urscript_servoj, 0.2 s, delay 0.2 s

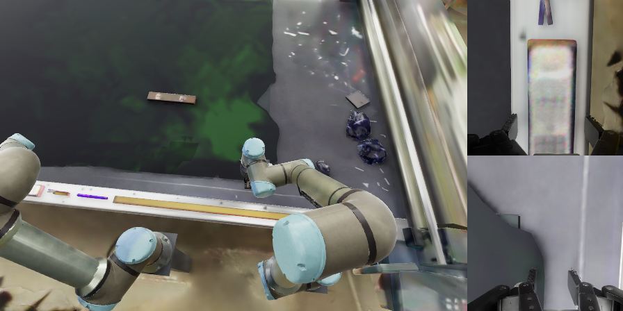R joints 109 -83 133 -141 -90 -71, 338 -48 29, 1 0 -100, -100 -2 -1, 40. L joints 152 -56 92 -127 -91 -28, 197 945 19, 1 0 -100, -100 0 -1, 79. Camera -85 -3 1070, 46 2 -89, 10 -99 2
servoj([1.8996, -1.4568, 2.3246, -2.4591, -1.5745, -1.2475]) # right
rq_move(139) # right
servoj([2.6481, -0.9697, 1.6027, -2.2193, -1.5811, -0.4862]) # left
rq_move(26) # left

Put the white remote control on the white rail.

servoj([1.8980, -1.4681, 2.3197, -2.4373, -1.5745, -1.2475]) # right
rq_move(142) # right
servoj([2.6480, -0.9765, 1.5989, -2.2090, -1.5811, -0.4863]) # left
rq_move(27) # left
